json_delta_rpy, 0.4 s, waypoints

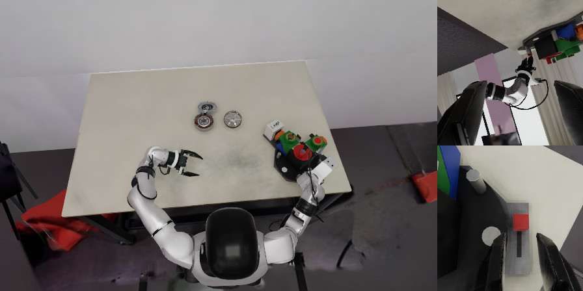R 295 -400 58, 37 -59 -72, -84 -54 0, 30. L 322 89 156, -6 -84 -54, 92 -26 30, 59. Camera -100 35 1049, 49 -3 -87, -5 -100 0

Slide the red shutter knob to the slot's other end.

{"right": {"position": {"x": 11.1, "y": -16.8, "z": -23.0}, "rotation": {"roll": 0.0, "pitch": -0.2, "yaw": -0.3}}, "left": {"position": {"x": 0.0, "y": -0.1, "z": 0.1}, "rotation": {"roll": 0.1, "pitch": 0.0, "yaw": 0.0}, "grip": 0.73}}
